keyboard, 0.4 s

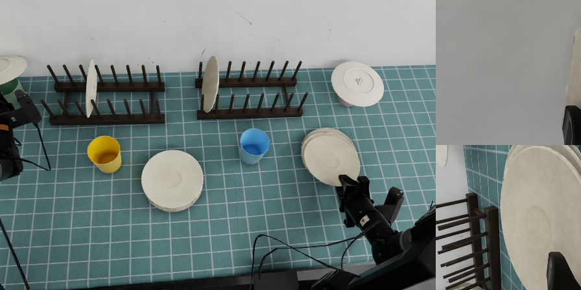R 391 846 299, -12 53 84, 3 85 -53, 28. L -463 751 483, -36 11 93, 3 99 -10, 4. Camera 910, 8 90 42, 100 -9 0

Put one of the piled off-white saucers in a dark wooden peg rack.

R> x4 L> r2 x4
